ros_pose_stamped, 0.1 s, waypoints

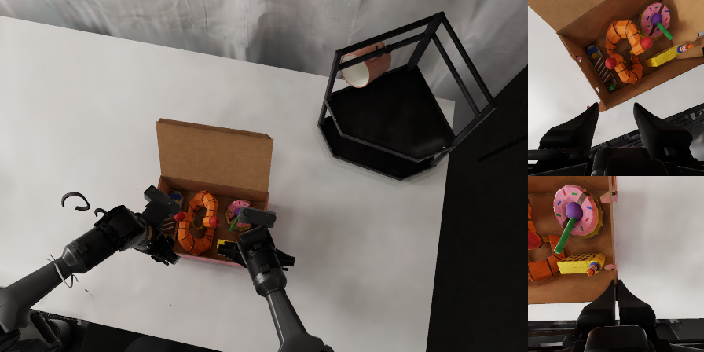R 259 -119 94, -1 -1 -100, 5 -100 0, 5. L 249 103 154, 8 -5 -100, -43 -90 1, 60. Camera 122 -165 1272, 27 6 -96, 21 -98 0
right_pose: {position: {x: 0.2587, y: -0.1187, z: 0.0939}, orientation: {x: 1.000, y: 0.025, z: -0.006, w: 0.003}}
right_gripper: {position: 0.0050}
left_pose: {position: {x: 0.2488, y: 0.1030, z: 0.1536}, orientation: {x: 0.974, y: -0.220, z: 0.043, w: 0.017}}
left_gripper: {position: 0.0597}

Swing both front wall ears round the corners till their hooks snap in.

right_pose: {position: {x: 0.2582, y: -0.1180, z: 0.0933}, orientation: {x: 1.000, y: 0.026, z: -0.003, w: 0.002}}
right_gripper: {position: 0.0000}
left_pose: {position: {x: 0.2531, y: 0.1038, z: 0.1589}, orientation: {x: 0.988, y: -0.141, z: 0.053, w: 0.030}}
left_gripper: {position: 0.0598}
